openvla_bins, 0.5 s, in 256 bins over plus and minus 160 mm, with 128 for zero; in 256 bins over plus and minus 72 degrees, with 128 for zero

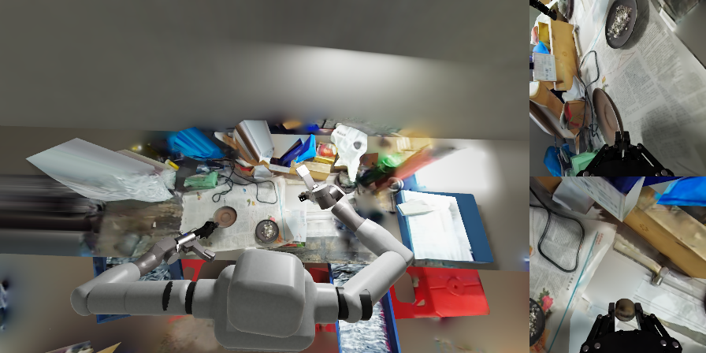R 188 86 1319, -18 4 98, 88 -43 18, 29. L -225 228 1297, 64 -27 72, -27 80 53, 3. Camera 1375, 1 -37 -93

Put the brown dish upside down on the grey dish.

128 128 128 128 128 128 0 139 125 111 108 145 104 0
